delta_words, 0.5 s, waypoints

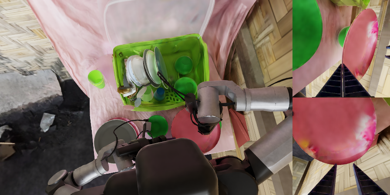R 288 847 79, 27 95 -17, 63 -4 77, 40. L 133 952 36, 83 47 30, 43 -88 17, 3. Camera 1076, 0 97 25, 100 0 0

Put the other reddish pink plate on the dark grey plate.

R left 2 down 14 away 1 tipaway 1 ccw 1 tipright 1 open 1 L left 193 up 18 near 29 cw 4 close 3
